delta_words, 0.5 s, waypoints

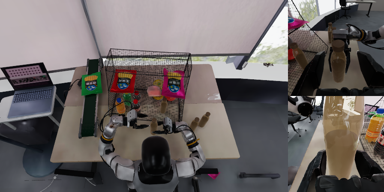R 48 985 416, -98 20 1, 2 4 100, 43. L 5 869 412, 98 18 10, 11 -1 -99, 53. Camera 1129, -1 83 55, 100 1 0

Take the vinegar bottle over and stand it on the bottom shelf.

R left 2 up 7 away 1 tipaway 1 tipleft 1 close 43 L away 3 ccw 1 close 1
